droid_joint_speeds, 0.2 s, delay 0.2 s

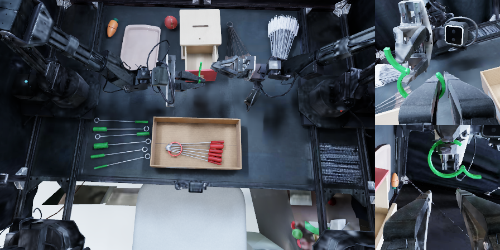R joints -8 -1 60 -10 -59 -100, 37 -44 194, 1 100 -2, -26 2 97, 28. L joints -5 7 50 -10 -55 22, -15 -5 187, 3 -100 -5, -96 -2 -27, 4. Camera -312 20 831, 25 2 -97, 4 -100 -1

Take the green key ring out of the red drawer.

[-0.08, 0.05, -0.01, -0.06, -0.14, 1.87, 0.55, -0.03, 0.00, 0.00, -0.02, 0.00, 0.03, 1.00]
